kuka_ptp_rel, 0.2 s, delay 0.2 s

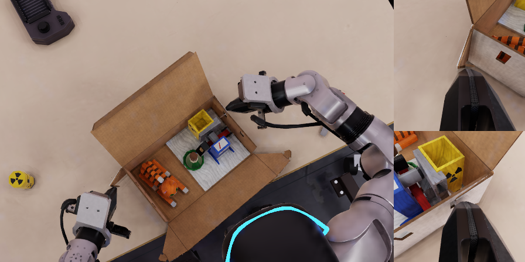R joints -40 -56 25 1 34 28 54, 312 -94 68, 26 77 -58, 94 -33 -2, 0. L joints 14 71 12 -27 -54 26 -23, 250 190 68, 63 -52 -58, -64 -77 0, 0. Camera 123 67 918, 20 -9 -98, -41 -91 0

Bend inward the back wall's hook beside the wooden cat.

L: PTP_REL {A1 0.88, A2 0.08, A3 0.86, A4 0.34, A5 0.08, A6 -0.40, A7 -0.71}
